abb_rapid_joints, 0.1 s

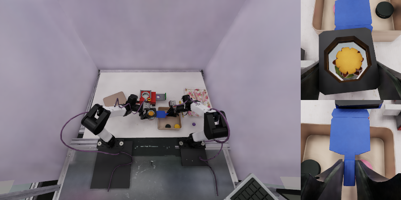R joints 9 84 39 -31 -63 -72, 218 -134 82, -2 89 -45, 100 1 -3, 16. L joints -34 92 37 16 52 32, 227 11 79, -3 -92 -38, -100 3 0, 79. Camera -164 14 945, 51 -1 -86, 0 -100 1
T_ROB_R: MoveAbsJ [9.3,84.4,39.5,-31.0,-62.7,-71.5], vmax, fine, tool0;
T_ROB_R: g_MoveTo 15.7;
T_ROB_L: MoveAbsJ [-33.6,92.4,37.4,16.3,51.7,31.8], vmax, fine, tool0;
T_ROB_L: g_MoveTo 78.6;

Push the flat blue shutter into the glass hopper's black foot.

T_ROB_R: MoveAbsJ [7.9,88.8,44.4,-36.8,-63.7,-78.7], vmax, fine, tool0;
T_ROB_R: g_MoveTo 0.0;
T_ROB_L: MoveAbsJ [-33.1,92.5,37.4,16.1,51.9,31.7], vmax, fine, tool0;
T_ROB_L: g_MoveTo 62.6;
